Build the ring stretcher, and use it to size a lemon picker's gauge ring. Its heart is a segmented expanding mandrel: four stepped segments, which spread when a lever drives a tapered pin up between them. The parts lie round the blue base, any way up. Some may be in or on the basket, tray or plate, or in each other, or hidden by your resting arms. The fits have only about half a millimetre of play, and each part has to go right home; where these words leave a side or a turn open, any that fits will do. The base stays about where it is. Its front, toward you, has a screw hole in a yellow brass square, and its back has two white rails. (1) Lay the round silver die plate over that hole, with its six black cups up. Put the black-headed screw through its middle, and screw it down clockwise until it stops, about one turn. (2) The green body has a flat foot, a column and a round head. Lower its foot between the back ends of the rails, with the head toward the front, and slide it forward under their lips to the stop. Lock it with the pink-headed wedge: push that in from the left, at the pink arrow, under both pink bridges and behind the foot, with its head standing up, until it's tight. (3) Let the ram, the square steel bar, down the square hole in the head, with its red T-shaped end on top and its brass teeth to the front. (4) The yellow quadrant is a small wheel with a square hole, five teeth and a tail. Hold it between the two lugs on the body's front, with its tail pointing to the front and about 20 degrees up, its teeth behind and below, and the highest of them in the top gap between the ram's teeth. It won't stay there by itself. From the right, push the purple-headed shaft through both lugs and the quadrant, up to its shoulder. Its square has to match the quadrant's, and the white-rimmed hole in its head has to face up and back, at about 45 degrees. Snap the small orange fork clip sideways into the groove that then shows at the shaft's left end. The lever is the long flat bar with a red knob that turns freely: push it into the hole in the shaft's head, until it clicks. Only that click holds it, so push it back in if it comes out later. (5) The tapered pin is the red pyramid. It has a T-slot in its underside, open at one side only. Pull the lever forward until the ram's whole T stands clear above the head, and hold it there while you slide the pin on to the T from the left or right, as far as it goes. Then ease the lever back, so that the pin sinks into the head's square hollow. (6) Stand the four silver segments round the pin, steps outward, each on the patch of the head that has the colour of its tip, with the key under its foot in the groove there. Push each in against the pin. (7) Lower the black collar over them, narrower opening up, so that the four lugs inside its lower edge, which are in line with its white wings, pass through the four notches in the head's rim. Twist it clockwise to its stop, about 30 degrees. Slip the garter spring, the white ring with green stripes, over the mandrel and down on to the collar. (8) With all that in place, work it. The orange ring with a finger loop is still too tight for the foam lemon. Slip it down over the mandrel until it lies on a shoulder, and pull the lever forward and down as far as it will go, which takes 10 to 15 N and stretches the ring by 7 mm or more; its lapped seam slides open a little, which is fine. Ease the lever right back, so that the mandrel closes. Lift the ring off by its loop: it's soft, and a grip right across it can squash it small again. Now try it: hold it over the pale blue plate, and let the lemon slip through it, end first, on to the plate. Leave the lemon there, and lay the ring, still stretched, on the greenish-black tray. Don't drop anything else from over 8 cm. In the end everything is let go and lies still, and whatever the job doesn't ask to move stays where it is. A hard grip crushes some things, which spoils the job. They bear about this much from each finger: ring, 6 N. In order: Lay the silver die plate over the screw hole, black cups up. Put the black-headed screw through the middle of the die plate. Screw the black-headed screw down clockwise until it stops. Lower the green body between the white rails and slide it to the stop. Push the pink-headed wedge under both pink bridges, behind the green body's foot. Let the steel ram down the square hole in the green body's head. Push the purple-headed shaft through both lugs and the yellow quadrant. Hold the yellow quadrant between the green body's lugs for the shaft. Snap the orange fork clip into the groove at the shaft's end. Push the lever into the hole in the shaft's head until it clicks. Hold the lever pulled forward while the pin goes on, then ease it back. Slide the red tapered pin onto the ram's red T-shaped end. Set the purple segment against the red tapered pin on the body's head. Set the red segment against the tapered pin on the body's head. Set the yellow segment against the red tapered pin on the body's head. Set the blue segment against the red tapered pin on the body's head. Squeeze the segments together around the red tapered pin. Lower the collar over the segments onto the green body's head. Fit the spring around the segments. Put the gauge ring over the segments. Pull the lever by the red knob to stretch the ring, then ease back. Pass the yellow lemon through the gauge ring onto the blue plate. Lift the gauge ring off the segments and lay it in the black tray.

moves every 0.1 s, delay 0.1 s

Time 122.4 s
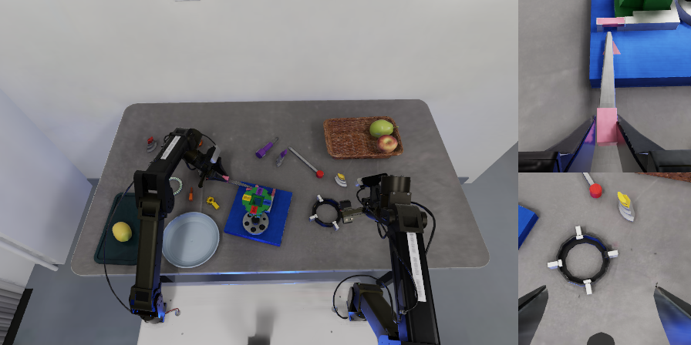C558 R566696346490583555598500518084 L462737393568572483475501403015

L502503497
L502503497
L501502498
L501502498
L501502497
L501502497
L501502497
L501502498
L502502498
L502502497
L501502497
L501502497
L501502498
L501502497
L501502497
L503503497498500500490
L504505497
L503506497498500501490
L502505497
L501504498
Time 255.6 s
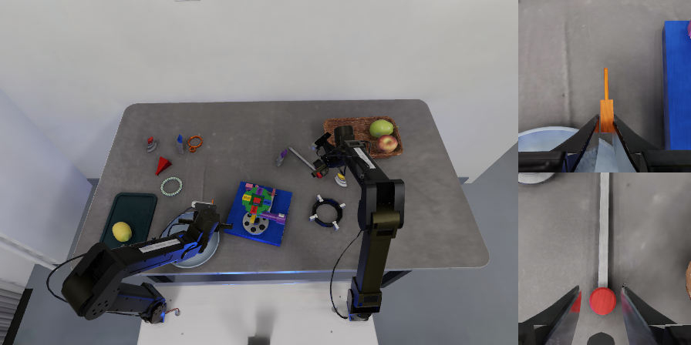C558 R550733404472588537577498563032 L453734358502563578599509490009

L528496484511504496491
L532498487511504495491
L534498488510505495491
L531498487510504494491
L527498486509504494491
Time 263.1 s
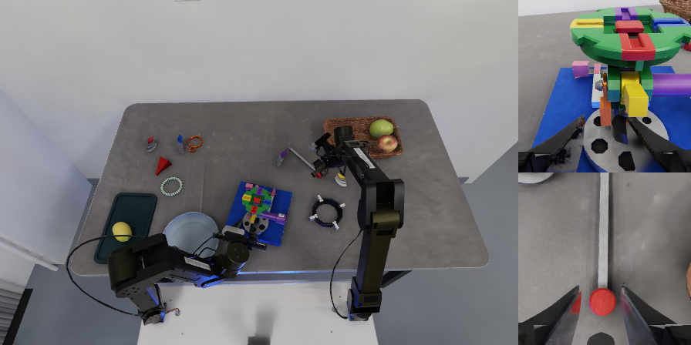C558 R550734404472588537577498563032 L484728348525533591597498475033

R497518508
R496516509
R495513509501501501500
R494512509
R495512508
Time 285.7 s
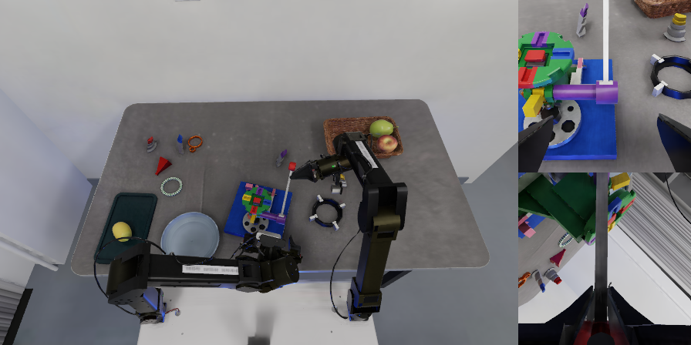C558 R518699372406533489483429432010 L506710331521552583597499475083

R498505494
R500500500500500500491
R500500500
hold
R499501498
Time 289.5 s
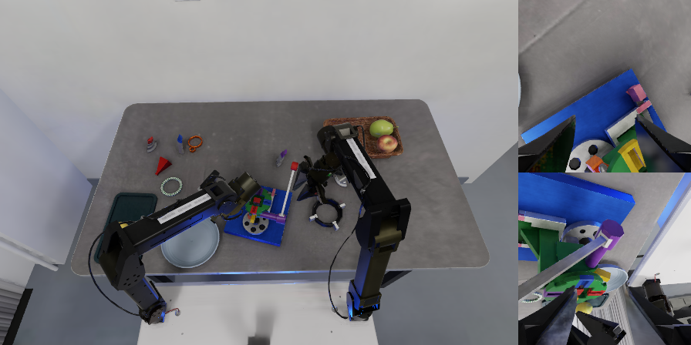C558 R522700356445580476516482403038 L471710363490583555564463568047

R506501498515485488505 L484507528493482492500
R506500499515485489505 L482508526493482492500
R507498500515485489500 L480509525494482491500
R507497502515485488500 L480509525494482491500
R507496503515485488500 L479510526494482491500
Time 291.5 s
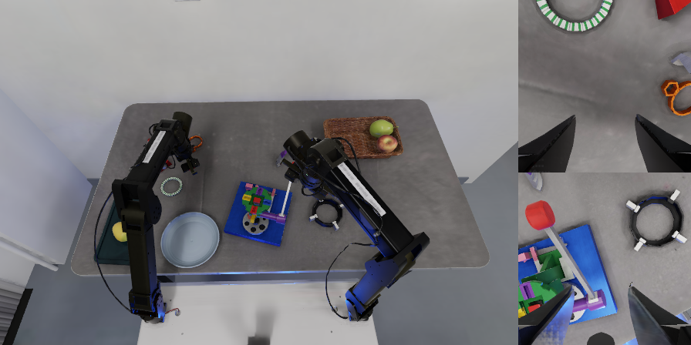C558 R528686356501595531582517445043 L428723406497597524454477586047

R496503523513492489500 L474510507497486493500
R496502520511493491500 L479510505497489494500
R495503522512493490500 L474511504496488494500
R493504524514492488500 L472511505496486493500
R494503521512493490500 L478510503497489494500
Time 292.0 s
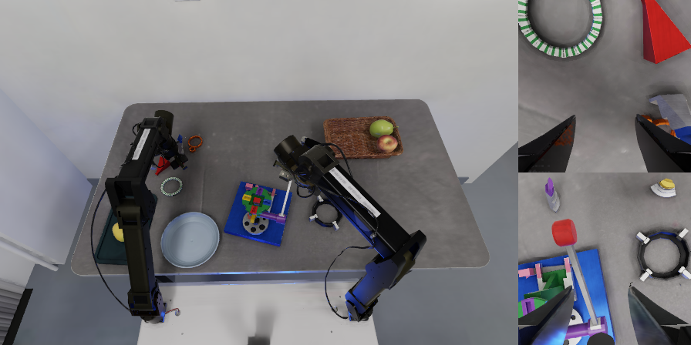C558 R525688362509589545589513457043 L416726410502597523437484576047

R493502520513494490500 L473511500496488494500
R493502520513494490500 L475509501497488493500
R493501518512495491500 L478510501497488493500
R495499516511496492500 L478510499497489495500
R496499513510497492500 L484508499497492495500
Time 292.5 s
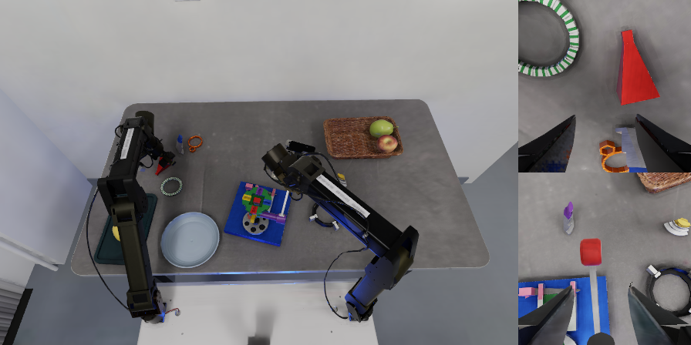C558 R522690369514579560594508467043 L403729412507597522422491562047

R496499511509498492500 L487508499497493496500
R497498510508498493500 L489507497497494496500
R498499509506498495500 L491507497497495497500
R499499508506499496500 L493506497498496497500
R499498507505500496500 L495506497498497498500
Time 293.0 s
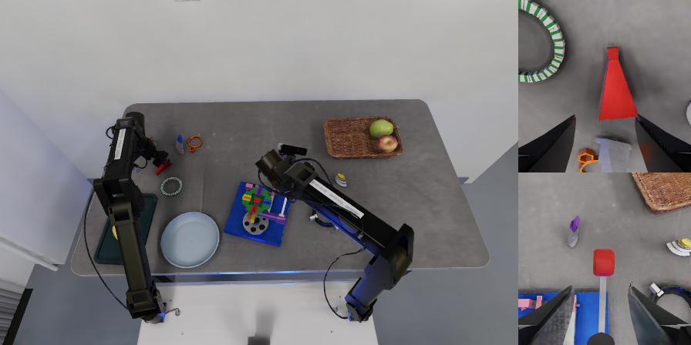C558 R520691372517572567596504472043 L398731412509597522416496554047

R499497506505499496500 L495506497498497498500
R499497506505499496500 L495505498498497498500
R499498506505499496500 L493506498498497497500
R500497506504500497500 L495505498498498498500
R501497505503500497500 L498505497498498499500
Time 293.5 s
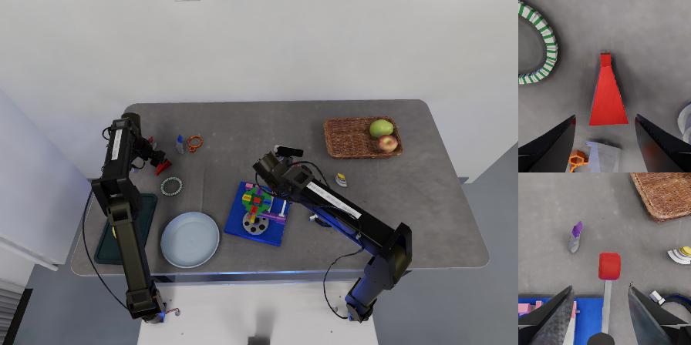C558 R519691373518569570596501473043 L395732413510597522414498551047

R501497504503500498500 L501505496
R501497504503500498500 L501504497
R501498504503501498500 L501502498
R501497504503501498500 L500501498
R501497504 L500502498
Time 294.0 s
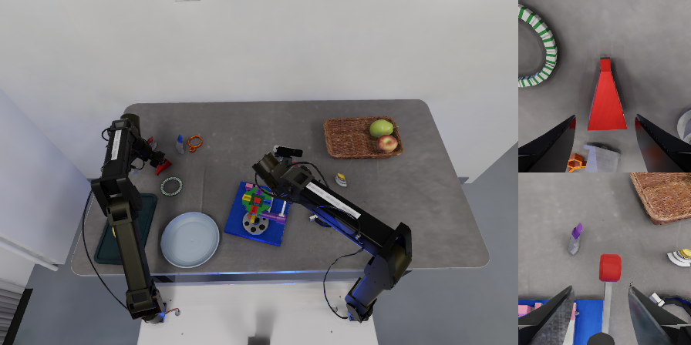C558 R519691373519568571596501474043 L394733412511597521413499549047

R501498504 L501502497
R501498504 L500502497
R501498504 L500501498
R501498504 L500501498
R501498503 L500501498
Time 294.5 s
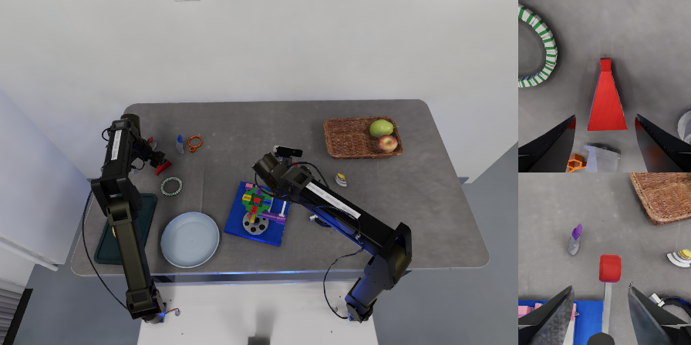C558 R519691373519568571596501473043 L394733412511597522413498549047

R501498502 L501502497
R500499501 L501502497
L500502497
L500502497
L501502498
L500501498
L500501498
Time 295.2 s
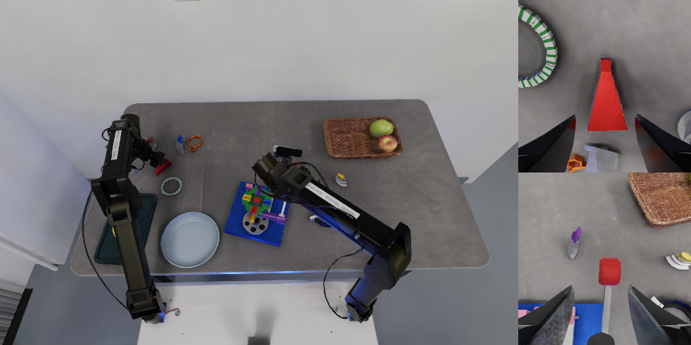C558 R519691374520567572596500473043 L394733412511597522413499549047

L500502497
L501503497
L501503497
L500502497
L500502497
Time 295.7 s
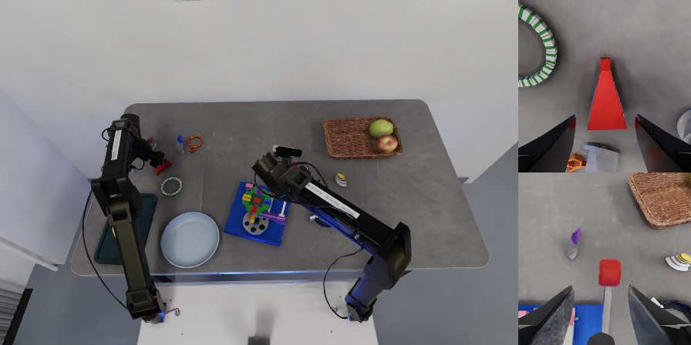C558 R519691374520566572596500473043 L394733412511597521413499549047

L501502497
L500501497
L500501498
L500501498
L500501498
L500501498
L500501498
R504503504 L500501498
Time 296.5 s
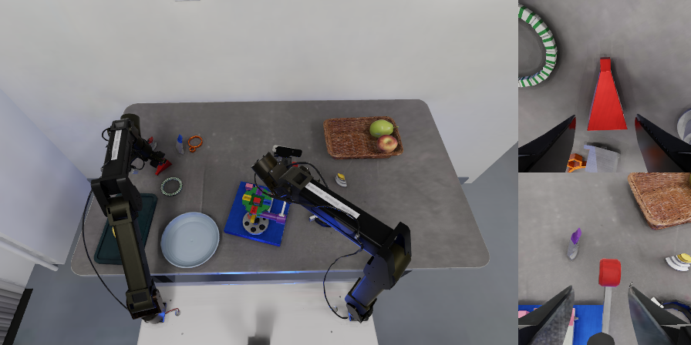C558 R519691374520566572596500473043 L394732412511597522413498549047

R507507508 L501502497
R507506507 L501503497
R504505506 L500503497
R502505505 L500503497
R503506505 L500503497
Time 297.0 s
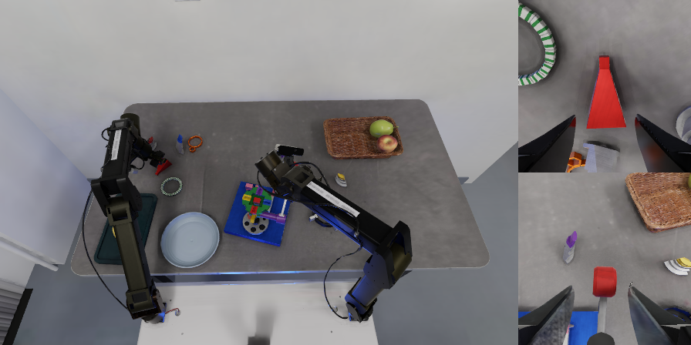C558 R521693377521566572596499472043 L394732413510597522413498549047

R502506505 L500503497
R501505504 L501503497
R501505505 L500503497
R501507505 L500503497
R500506504 L501503497
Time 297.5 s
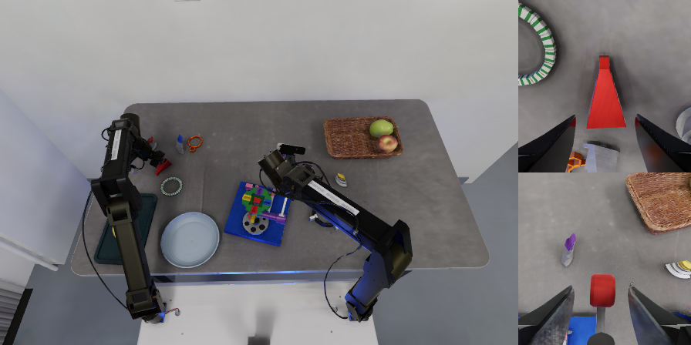C558 R522695379521566573596500472043 L394732413510597522413498549047

R499504501 L501503497
L500503497
R500501500499499501460 L500503497
R500501500499499501460 L501503497
R500501500499499501470 L500503497
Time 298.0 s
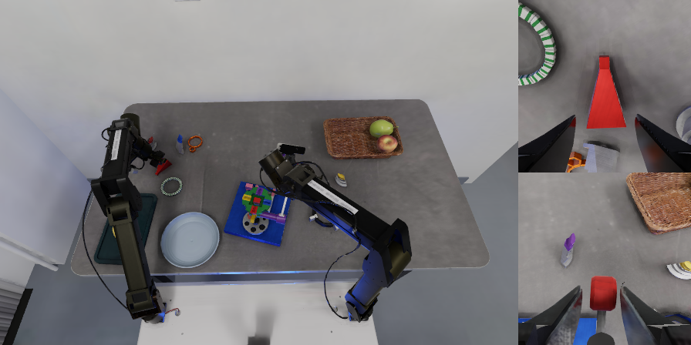C558 R522696380521566572596499473025 L394732413510597522413498549047

R500501500499500501481 L500503497
R500501499499500501481 L500503497
R500501499499500501481 L500503497
L500503497
L500503497
L500502497
L500501498
hold
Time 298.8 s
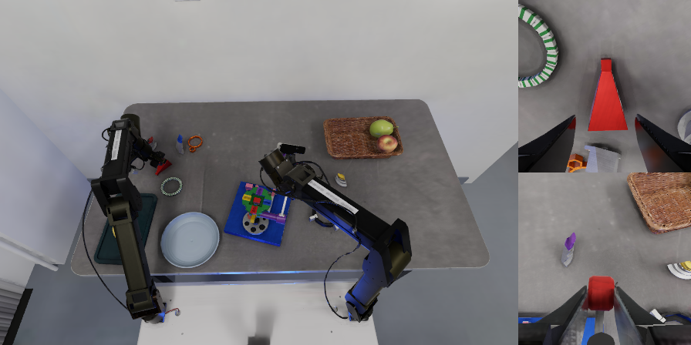C558 R522696380520566572596500473020 L394733412511597521413499549047

R496499497
R493497495
R492503489496498500490
R492511484492497500490
R493519478488496500490
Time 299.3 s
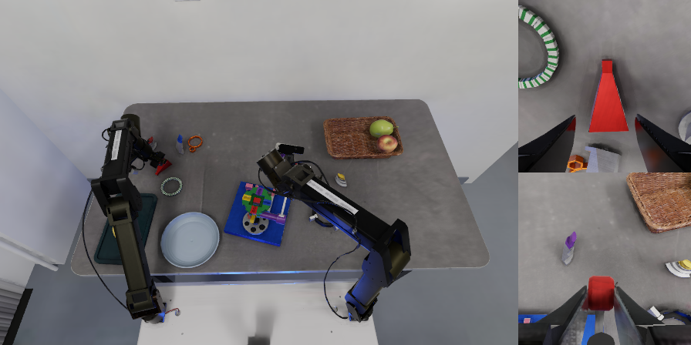C558 R522694378521566572596499473020 L394733412511597521413499549047

R493526473484494501490
R494530469482493500490
R494533467480492499490
R493535467479491499490
R492538464477490499490
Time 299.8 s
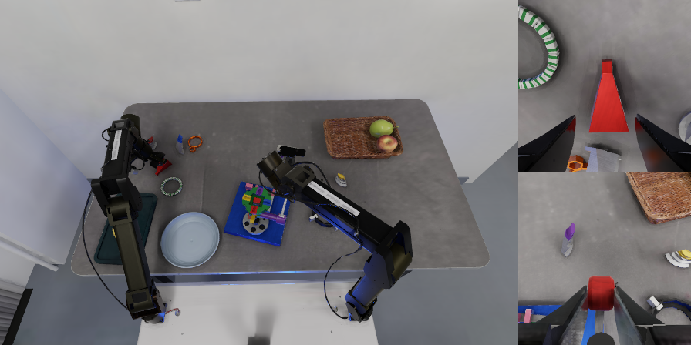C558 R521695375520569570596500472020 L394733412511597521413499549047

R492541461475490499490
R492544458474489498490
R491546456472489498490
R491548455471488498490
R492550453470488497490
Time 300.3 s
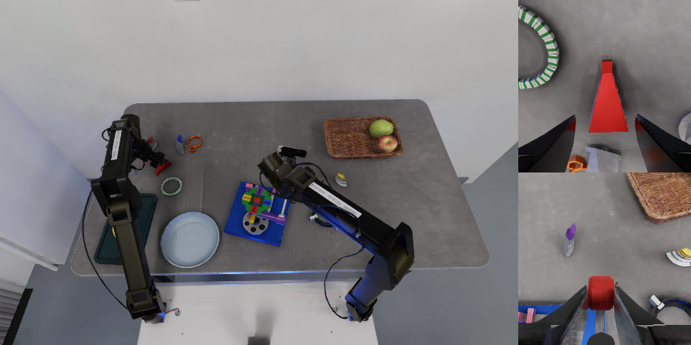C558 R521695375519569570596502472020 L394733412511597521413499549047

R491551451468487497490
R491553448467487497490
R491553449467487497490
R491552449467486497490
R491552449467486497490
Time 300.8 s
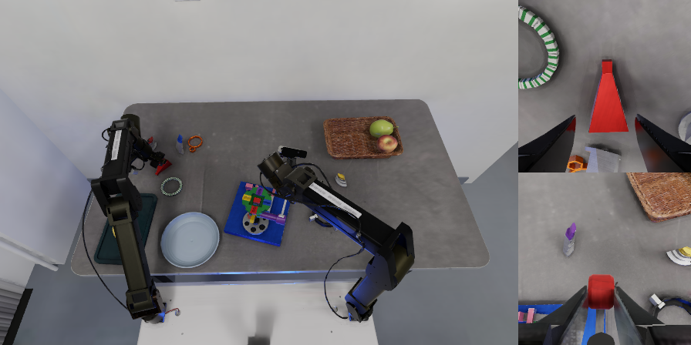C558 R521695375519569570596503471020 L394733412511597521413499549047

R491552449467486497490
R491552450467486497490
R491552450467486497490
R491552450467486497490
R491552449467486497490
R491552449467486497490
R491552450467487497490
R492552450467487497490
R492551450468487497490
R491551450468487497490
R492551450468487497490
R492551450468487497490
R492551450468487497490
R492551451468487497490
R492551451468487497490
R492551451468487497490
R492551451468487497490
R492545458472488497490
R492539465476490497490
R493530474482492497490
R493521484489494497490
R494513493495496497490
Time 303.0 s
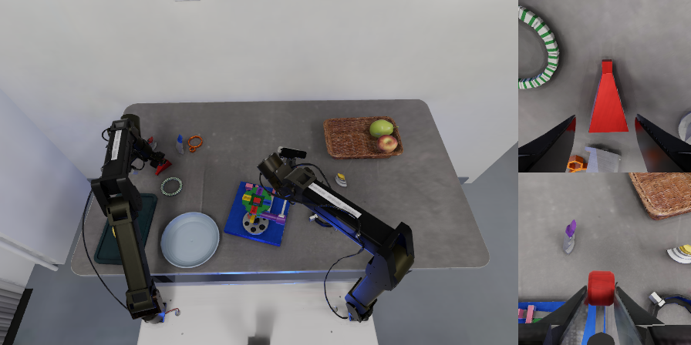C558 R521695374519569570596502472020 L394733412511597521413499549047

R495505502500498497490
R495502505501498498490
R496499507503499499490
R496499504
R497499502
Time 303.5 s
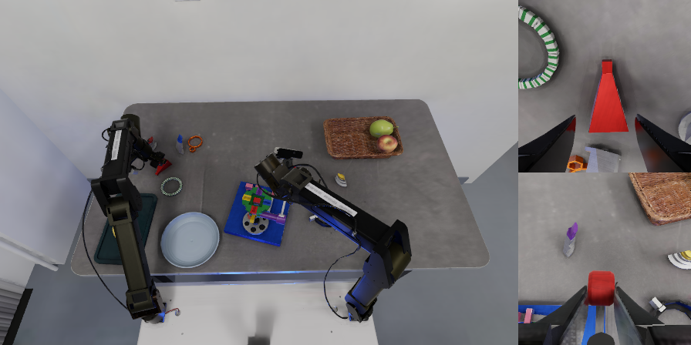C558 R520696376520568571596499473020 L394733412511597521413499549047

R497499501
R497499501
R498499502
R498499502
R498499502
R498499501
R498499501
R498499501
R498499501
R498499501
R498499501
hold
R500497503502501500490
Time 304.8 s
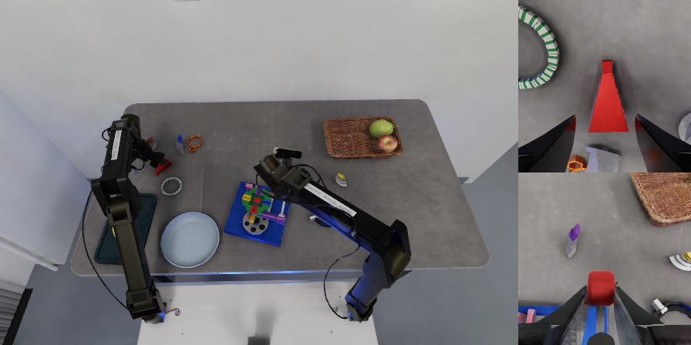C558 R519696376520567572596499474019 L394733412511597521413499549047

R501494505503502500490
R501493506504502501490
R501492506504502501490
R501493506504502501490
R502493505504502501490
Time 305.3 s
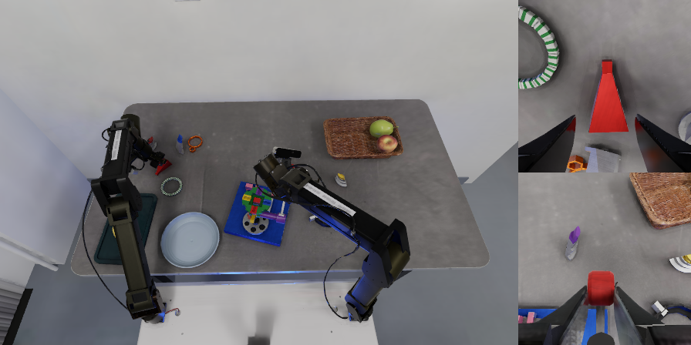C558 R519696376521566572596499473020 L394733412511597521413499549047

R502493505504502501490
R502493505503502501490
R502493504503502501490
R502493504503502501490
R502494504503502501490
R502494504503502501490
R502494504503502501490
R502494504503502501490
R502494504503502501490
R502494504503502501490
R501495503503502501490
R501495503503501501490
R501495503
R501495503
R501495503
